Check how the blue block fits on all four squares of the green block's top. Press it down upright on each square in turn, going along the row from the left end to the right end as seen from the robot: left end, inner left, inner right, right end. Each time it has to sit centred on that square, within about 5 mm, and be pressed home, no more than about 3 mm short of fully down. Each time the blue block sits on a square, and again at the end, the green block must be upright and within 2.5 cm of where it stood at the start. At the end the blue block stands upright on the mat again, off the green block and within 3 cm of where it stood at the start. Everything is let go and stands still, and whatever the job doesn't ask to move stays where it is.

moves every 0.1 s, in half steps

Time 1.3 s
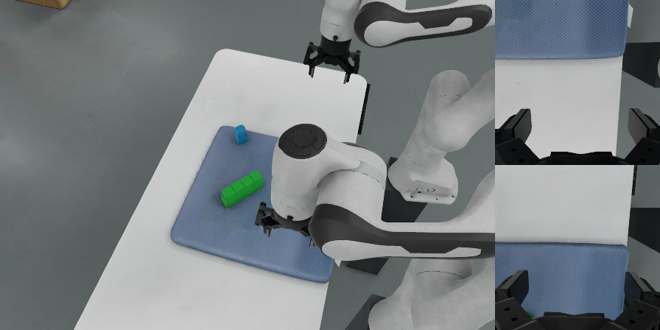C555 R559706466501600500596499472085e673637431 L524705344502600499596498472085e638638310

R475516500500510500500
R451534499500520500500
R433548498500528500500
R419562495499534497500
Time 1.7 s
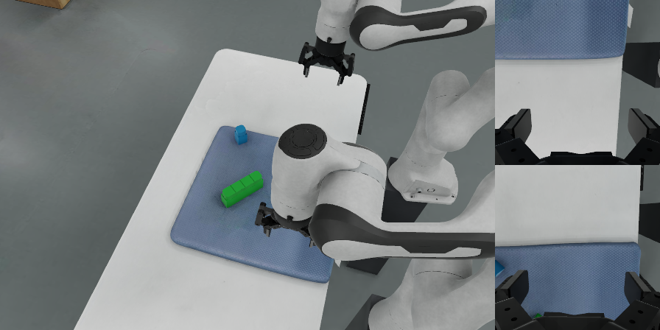C555 R554708466499600502593502464085e669635432 L524705344502600499596498472085e638638310

R411570493496536495500
R411568493496536495500
R408564494494536494500
R407562496495538497500
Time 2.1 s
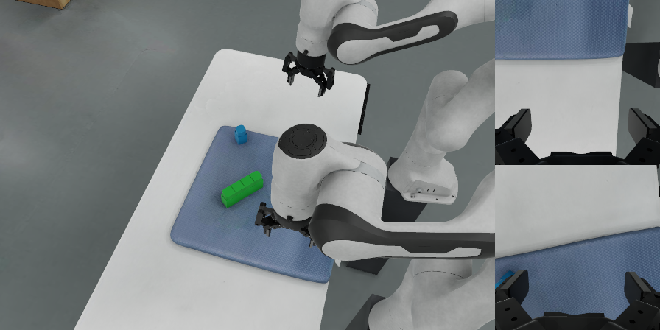C555 R542718466500600503586502449085e657631434 L524705344502600499596498472085e638638310

R408558494495536497500
R408560494495536497500
R406560493495536497500
R409560492494536499500
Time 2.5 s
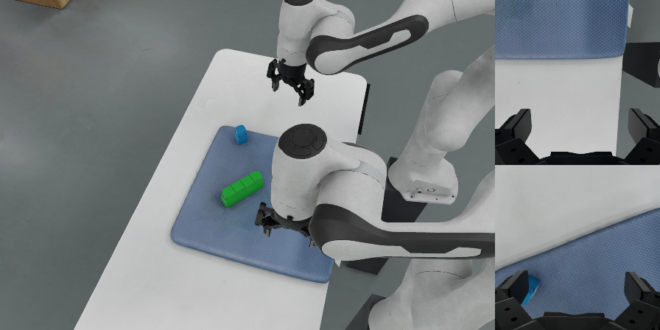C555 R531725466500600503576502436085e643629437 L524705344502600499596498472085e638638310

R408562494494536499500
R408564494494538499500
R410562495495536497500
R407562496495536497500
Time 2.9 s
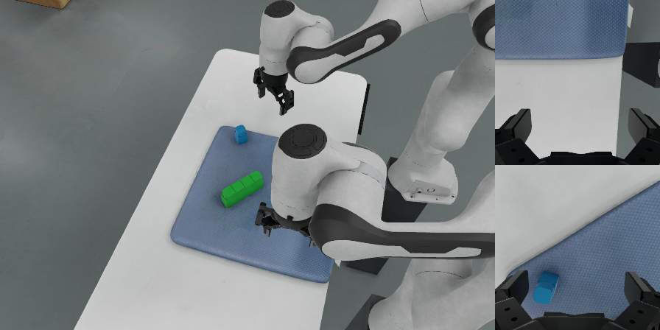C555 R519733465499600502564502423085e630629441 L524705344502600499596498472085e638638310

R407562496495536497500
R412560498496534498500
R432548500499526497500
R442542503499522497500
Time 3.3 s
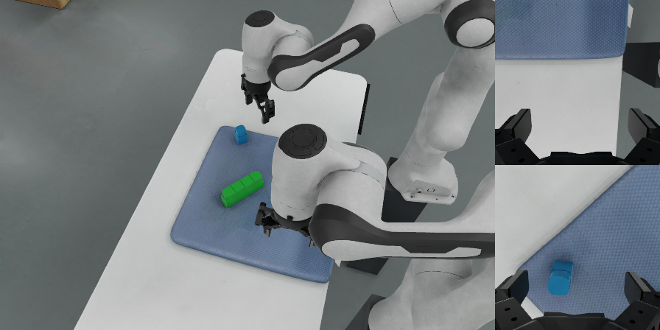C555 R509740464500600499552500414085e618631445 L524705344502600499596498472085e638638310

R449536502501518498500
R454530505503516499500
R459528505503514499500
R464528503504512497500
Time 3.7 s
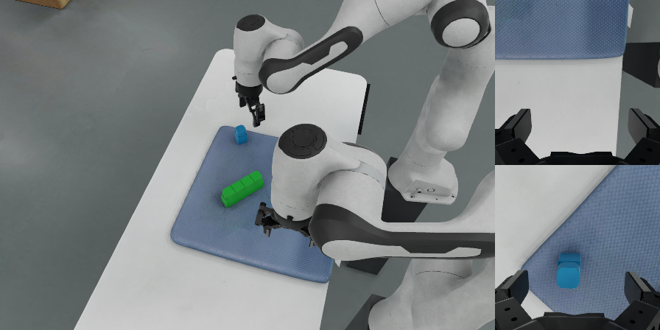C555 R503743464499600499545499411085e612633447 L524705344502600499596498472085e638638310

R467526503504512497500
R470524502504510497500
R470524500504508497500
R473524499504508497500
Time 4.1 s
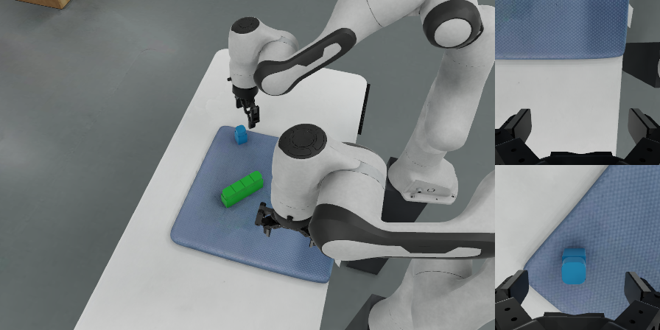C555 R500745464500600499541499409085e609634448 L524705344502600499596498472085e638638310

R475522500503508499500
R479520500503506499500
R484516500
R487514500
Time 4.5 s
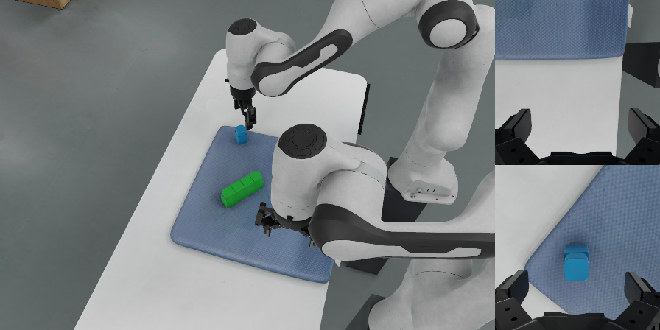C555 R499746464499600499539499408085e607635448 L524705344502600499596498472085e638638310

R489512499
R489512499
R491512500
R491512500
R491512500
R491512500
R491512500
R492512498
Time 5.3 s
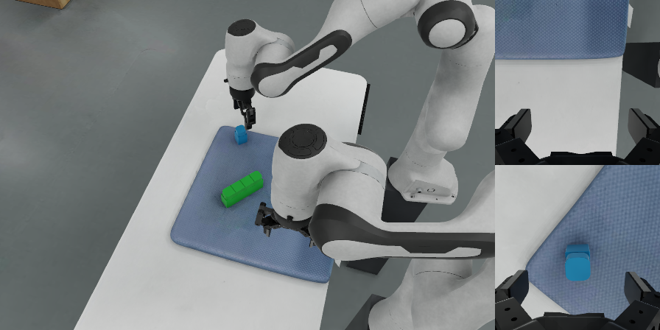C555 R498746464500600500538500408085e606635448 L524705344502600499596498472085e638638310

R492510498
R494506499
hold
hold
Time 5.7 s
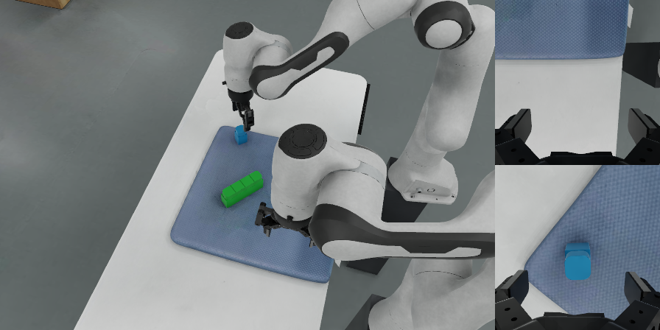C555 R497748464500600500538500407085e605636449 L524705344502600499596498472085e638638310

hold
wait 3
R504530497500496500493
R503556495500494500493
R504560493500494500493
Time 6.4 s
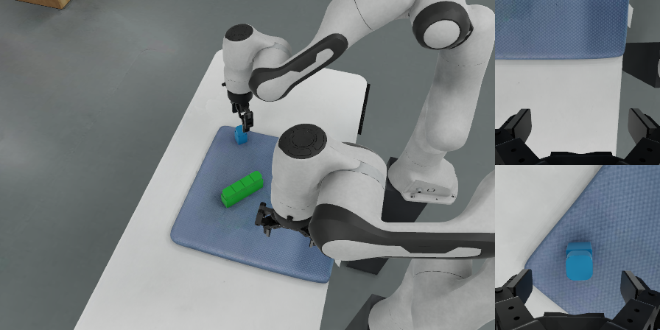C555 R497750464500600500539501408078e604636449 L524705344502600499596498472085e638638310

R507570495499496497491
R508564498498496499492
R507554499500498500492
R506536501
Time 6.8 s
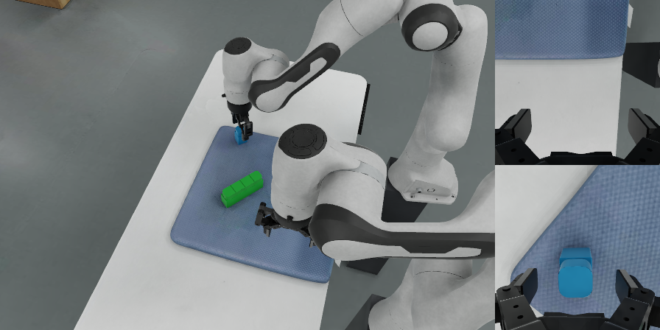C555 R497760463501600500540500408070e599639451 L524705344502600499596498472085e638638310

R508528502500498500492
R508524502500500500492
R508522502500500500492
R510520503
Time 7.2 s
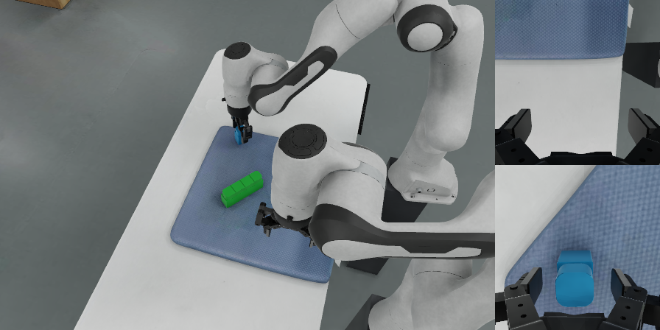C555 R497763463501600500540499408062e597640451 L524705344502600499596498472085e638638310

R510520503502500501493
R510522503502500501493
R510516503502500501460
R510512503500500500460
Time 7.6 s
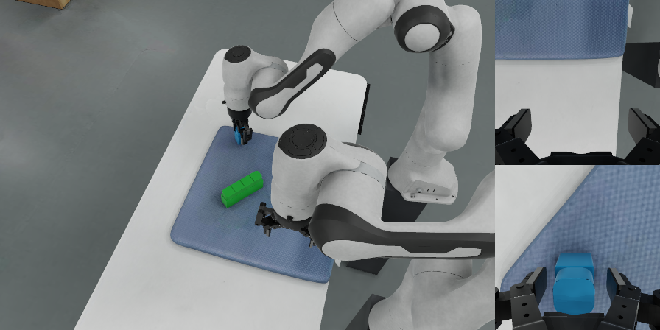C555 R497765463501600500540500409047e596640452 L524705344502600499596498472085e638638310

R510506503500500500460
R510502503500500500461
R510502503500500500470
R510502503500500500470
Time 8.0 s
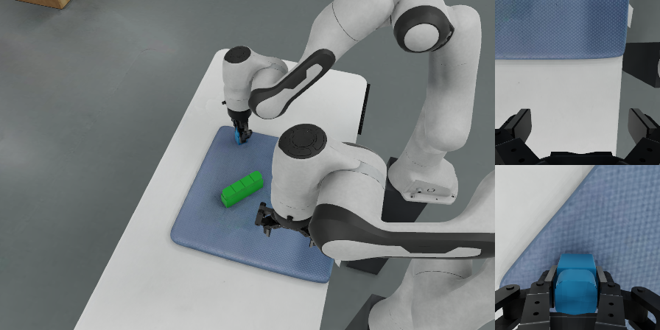C555 R497766463501600500540499409030e596641452 L524705344502600499596498472085e638638310

R510502503500500500470
R510502503
R509502505
R507502504
R508500502
R508504502
R506510501
R506510501
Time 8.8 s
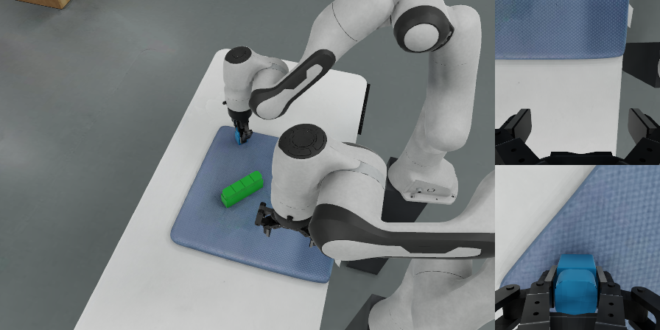C555 R497766463501600500540500408030e596641452 L524705344502600499596498472085e638638310

R506508501
R506508501
R506506501
R506506501
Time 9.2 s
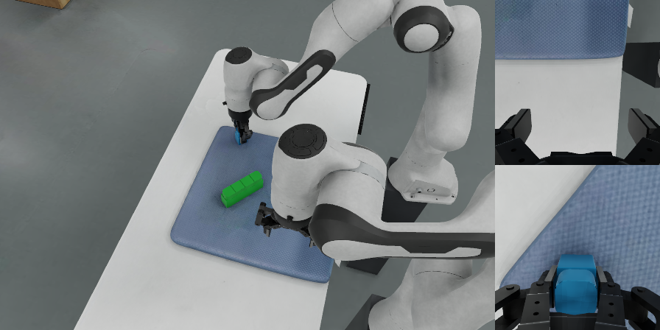C555 R497767463500600500540500408030e596640451 L524705344502600499596498472085e638638310

R506506501
R506506501
R506506501
R506506501
R506468501
R506432501
R508398493
R504368484
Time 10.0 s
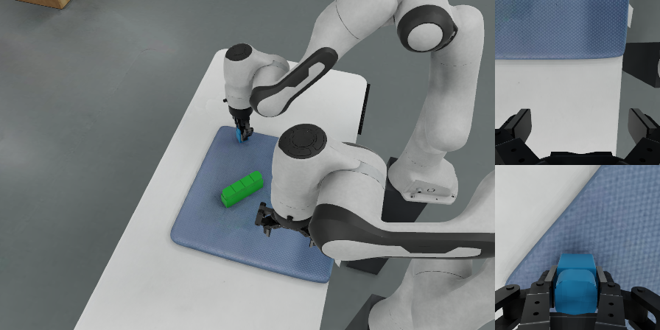C555 R498762464501600501540500408030e599639450 L524705344502600499596498472085e638638310

R504374454499496502490
R503392427496492503490
R505420410495492502490
R508448396494492499490
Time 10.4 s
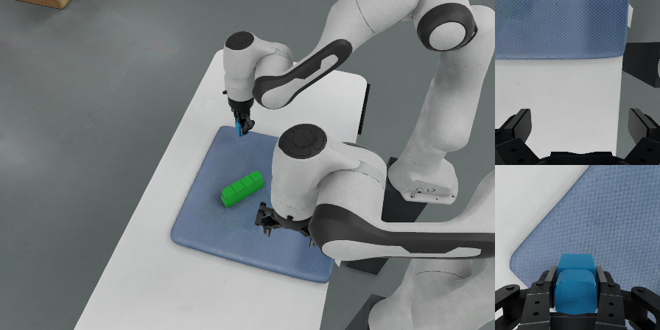C555 R498748457500600503544502410030e605635447 L524705344502600499596498472085e638638310

R511468390494492499490
R513476391494494499490
R514478389494494499490
R516476390494494499490
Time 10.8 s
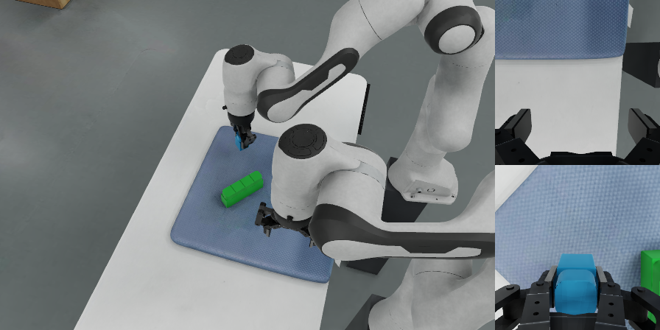C555 R498748442500600502549502413030e606635443 L524705344502600499596498472085e638638310

R515472392496494500490
R514470394496494500490
R512470393496492500490
R510472396496492500490
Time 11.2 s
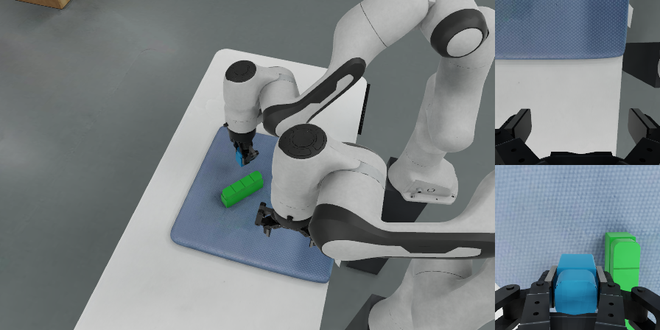C555 R499747427500600502554502416030e606635441 L524705344502600499596498472085e638638310

R497476401496494498490
R481478408
R471480419496498498490
R469484440
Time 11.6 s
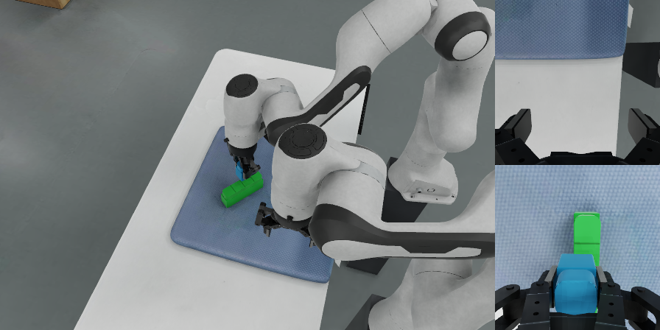C555 R498746414499600501556501417030e606635438 L524705344502600499596498472085e638638310

R461492454
R459496467
R457496470
R461494472
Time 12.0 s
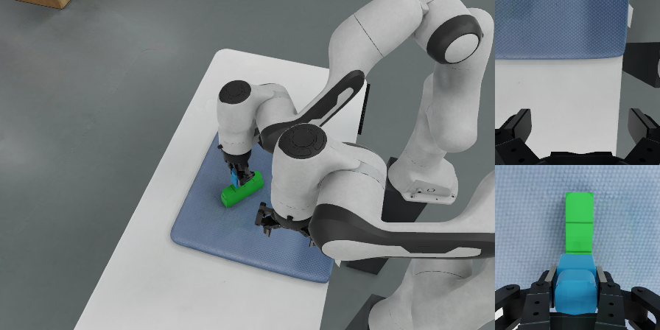C555 R495747410500600500557500417030e601637438 L524705344502600499596498472085e638638310

R464492474
R468488476
R471486478
R471486478
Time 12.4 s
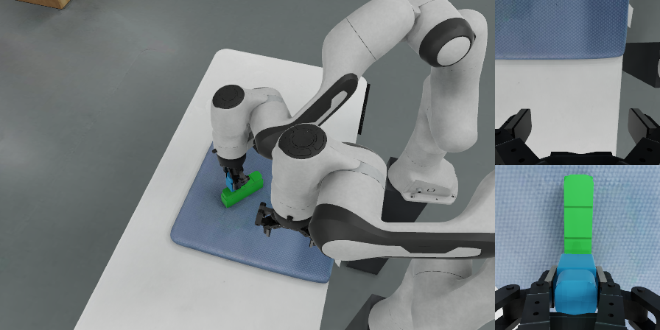C555 R492748408500600499557500417030e598639438 L524705344502600499596498472085e638638310

R473486479
R477486483
R480486487
R484484491
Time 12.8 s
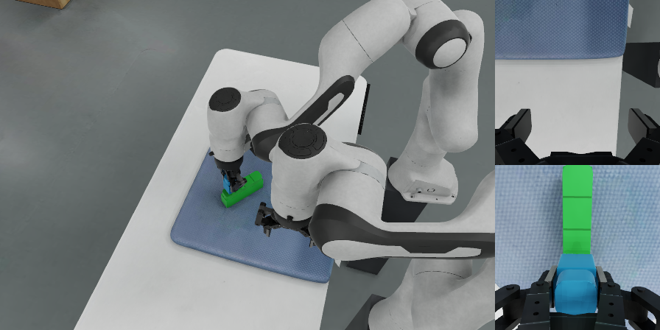C555 R490749406500600499557499418030e596640437 L524705344502600499596498472085e638638310

R486482492
R489482492
R489482492
R489482492
R489482492
R489482492
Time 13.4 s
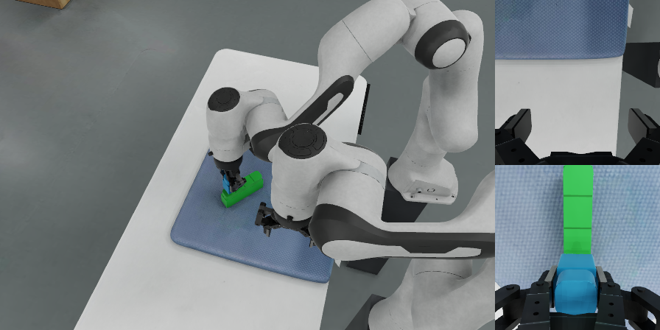C555 R490748406500600500556500417030e596640437 L524705344502600499596498472085e638638310

R490484493
R491490495
R496498500
hold
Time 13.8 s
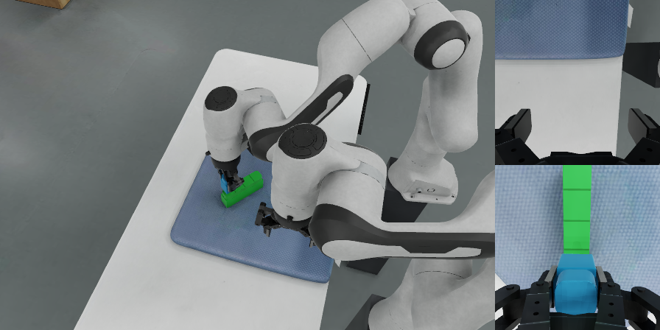C555 R489746405500600500556500417030e596640437 L524705344502600499596498472085e638638310

R499504502
hold
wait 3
R502512501
R503526499
